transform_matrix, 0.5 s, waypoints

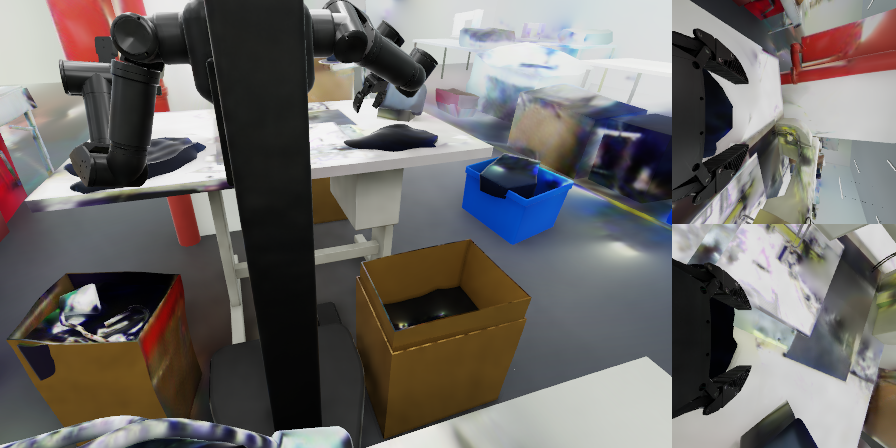R 512 -475 92, 40 18 -90, 42 -91 0, 101. L 474 335 222, 92 -27 -29, -28 -96 1, 105. Camera -929 67 465, 82 -24 -52, -28 -96 0
right matrix: 0.818 0.416 0.397 0.512 0.376 -0.909 0.178 -0.475 0.435 0.004 -0.900 0.092; gripper: 0.101
left matrix: 0.280 -0.277 0.919 0.474 -0.072 -0.961 -0.268 0.335 0.957 0.009 -0.289 0.222; gripper: 0.105

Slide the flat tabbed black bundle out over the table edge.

right matrix: 0.819 0.487 0.303 0.527 0.457 -0.874 0.168 -0.489 0.347 0.001 -0.938 0.009; gripper: 0.100
